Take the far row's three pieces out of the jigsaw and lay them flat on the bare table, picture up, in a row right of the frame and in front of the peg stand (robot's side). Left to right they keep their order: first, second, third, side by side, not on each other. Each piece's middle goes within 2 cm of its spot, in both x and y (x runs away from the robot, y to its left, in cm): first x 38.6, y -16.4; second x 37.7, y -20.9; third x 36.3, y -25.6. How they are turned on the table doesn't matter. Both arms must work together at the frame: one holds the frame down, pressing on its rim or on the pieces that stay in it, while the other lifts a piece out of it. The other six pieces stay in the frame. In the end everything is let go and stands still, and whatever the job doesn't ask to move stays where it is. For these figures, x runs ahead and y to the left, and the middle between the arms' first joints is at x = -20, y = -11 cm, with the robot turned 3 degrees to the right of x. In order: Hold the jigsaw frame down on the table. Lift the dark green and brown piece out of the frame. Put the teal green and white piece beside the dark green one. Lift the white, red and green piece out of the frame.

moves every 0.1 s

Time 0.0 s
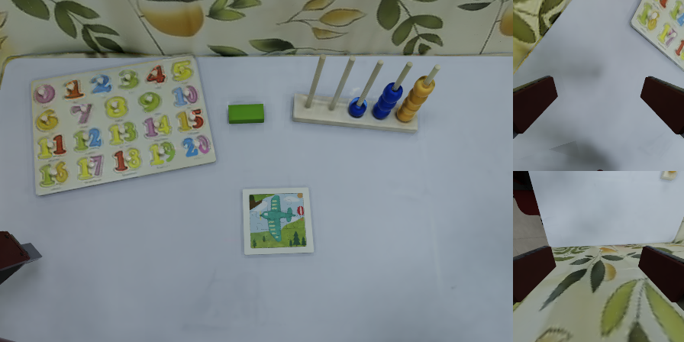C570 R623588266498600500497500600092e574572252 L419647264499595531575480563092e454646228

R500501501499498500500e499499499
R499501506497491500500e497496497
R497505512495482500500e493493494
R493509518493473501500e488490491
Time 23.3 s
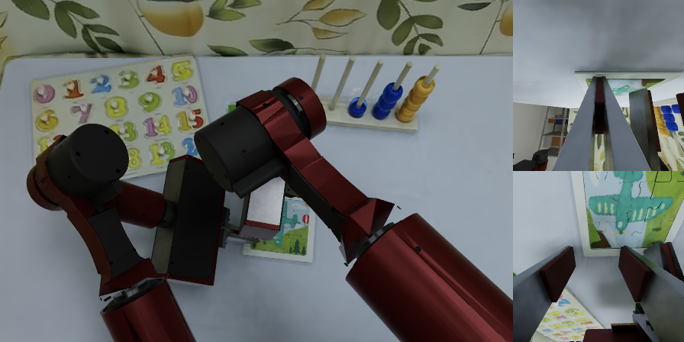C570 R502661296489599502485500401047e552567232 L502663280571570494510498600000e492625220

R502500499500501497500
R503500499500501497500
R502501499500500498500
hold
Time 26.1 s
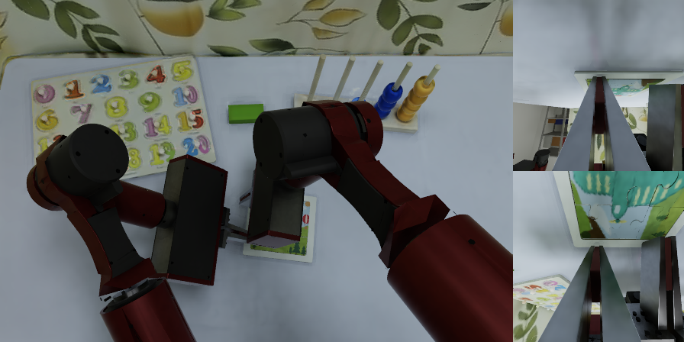C570 R499662294466594504489500401000e551554229 L502663280571570494510498600000e492625220

R500502500
R501502500
R500501500
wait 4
R500502501
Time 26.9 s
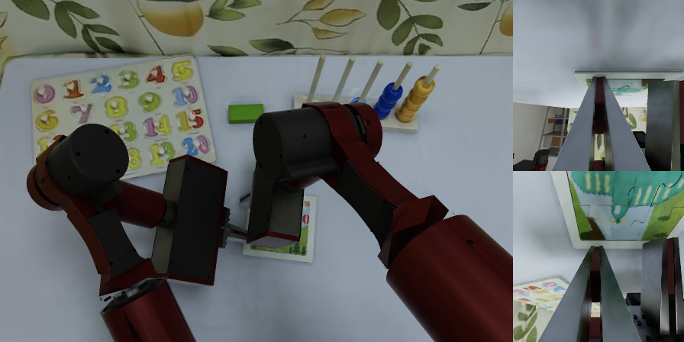C570 R499662294466594504488500401000e551554229 L502663280571570494510498600000e492625220

R500503502
R500502502
R500502501
R500503501
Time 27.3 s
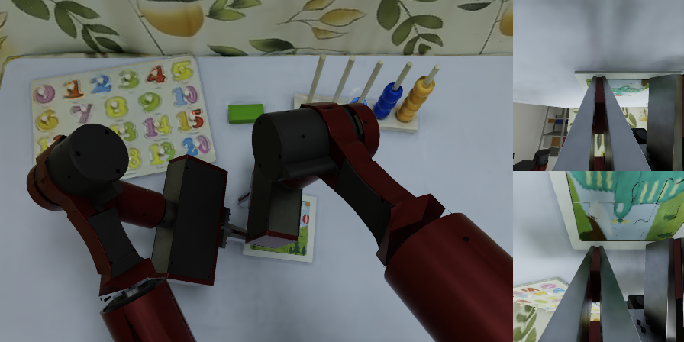C570 R498663294466594503489499401000e552555230 L502663280571570494510498600000e492625220

R500502500
R500501500
R501502500
R501501500
R502500500
R502501500
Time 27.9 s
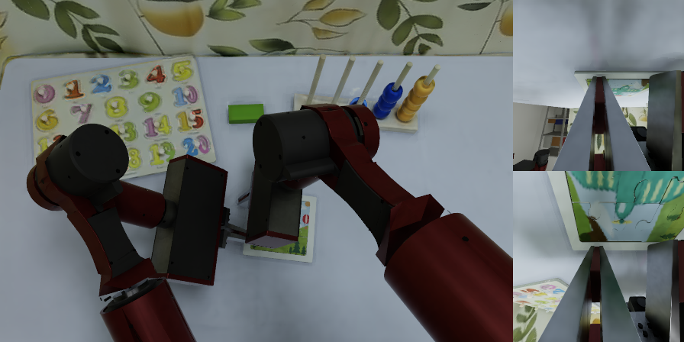C570 R498664294466594504488500401000e552556230 L502663280571570494510498600000e492625220

R502501500
R503500500
R503500499
R502500500
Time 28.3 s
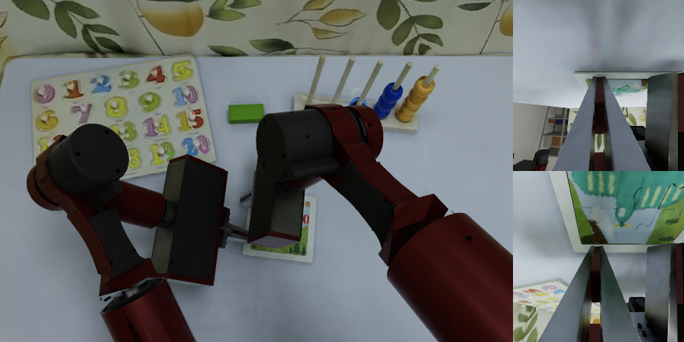C570 R499664294465594504488500401000e552555230 L502663280571570494510498600000e492625220

R502500500
R503501499
R503501500
hold
